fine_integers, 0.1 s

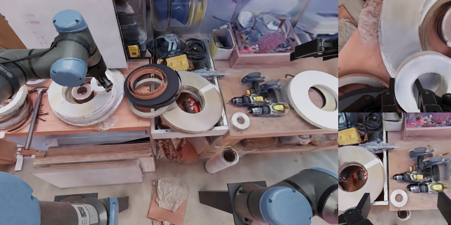R 377 -406 411, 46 0 -89, -2 -100 -1, 87. L 486 223 139, -1 0 -100, 76 65 -1, 26. Camera 73 3 762, 41 -6 -91, -7 -100 3
37706,-40567,41095,-30499,323,-7457,8734,48559,22287,13939,-13163,-28469,102,2605

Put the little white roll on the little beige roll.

37706,-40568,41097,-30499,323,-7458,8739,48438,22192,14460,-13172,-28485,85,23
